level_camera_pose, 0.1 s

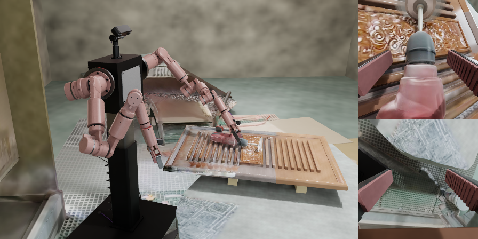R -90 711 1350, 28 95 -8, 32 -18 -93, 81. L 362 802 1819, 46 72 -52, -42 -35 -84, 81. Camera 1754, 0 34 94, 100 0 0
R477678588528595492532482407081 L590700705546572448458465416081

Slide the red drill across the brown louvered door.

R477678588529595492532482407081 L591701705545572447458465416081
